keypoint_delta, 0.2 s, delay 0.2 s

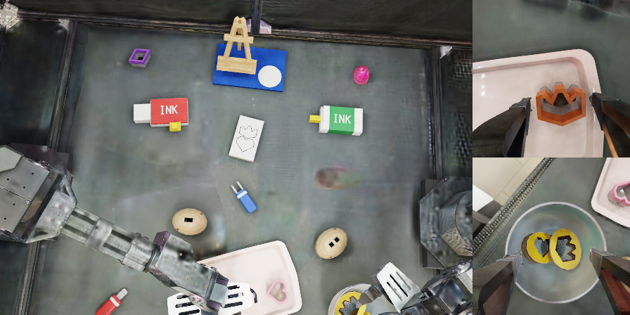R 254 864 -66, -40 86 -30, -60 0 80, 64. L -31 980 -55, 5 97 -25, -98 0 -17, 57. Camera 1015, 1 97 25, 100 -1 0

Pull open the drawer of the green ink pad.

R497495504499500498501503510 L504458516508500499499499501
